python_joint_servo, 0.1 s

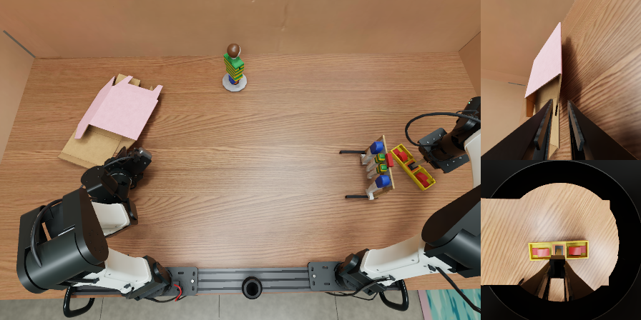R joints -36 105 79 -50 8 25, 302 -505 96, 13 -26 -96, -89 -45 0, 20. L joints 27 102 19 59 18 64, 361 368 52, 92 10 -39, -25 -59 -76, 24. Camera 55 32 784, 35 -1 -94, -3 -100 0
right.servo_j([-0.628, 1.832, 1.382, -0.867, 0.145, 0.440])
right.gripper.move(0.020)
left.servo_j([0.465, 1.779, 0.327, 1.026, 0.306, 1.119])
left.gripper.move(0.024)

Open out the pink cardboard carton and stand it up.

right.gripper.move(0.007)
left.servo_j([0.429, 1.851, 0.384, 1.065, 0.268, 1.089])
left.gripper.move(0.023)
